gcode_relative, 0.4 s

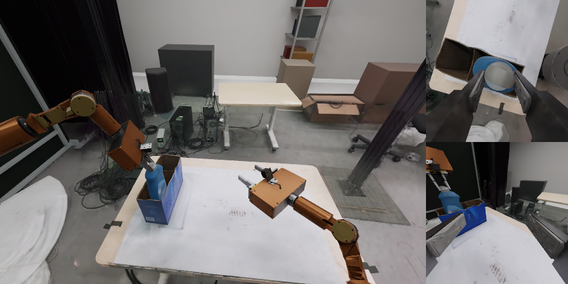R 802 -131 272, 78 61 -14, 62 -79 -1, 72. L 844 218 270, 8 -41 -91, -98 -18 0, 30. Base. Camera 367 -1 726, 80 -1 -60, -1 -100 1

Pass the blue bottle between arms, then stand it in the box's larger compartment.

T2 G91 G1 X-0.3 Y-0.6 Z-22.9 A0.0 B0.0 C0.0 S0.0
